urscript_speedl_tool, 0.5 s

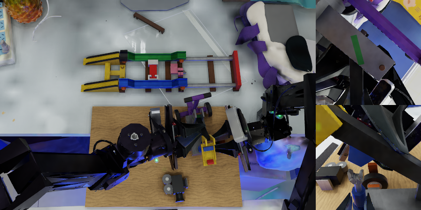R 125 790 216, -97 16 -20, -19 10 98, 11. L 106 747 243, 89 20 40, -11 -77 63, 12. Camera 855, 1 93 37, 100 -1 0

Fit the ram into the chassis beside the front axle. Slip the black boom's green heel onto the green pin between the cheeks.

speedl(in_tool([0.000, -0.001, 0.001, 0.00, 0.00, 0.00]), a=5) # right
rq_move(255) # right
speedl(in_tool([-0.001, -0.009, 0.000, -0.05, 0.00, 0.18]), a=5) # left
rq_move(255) # left
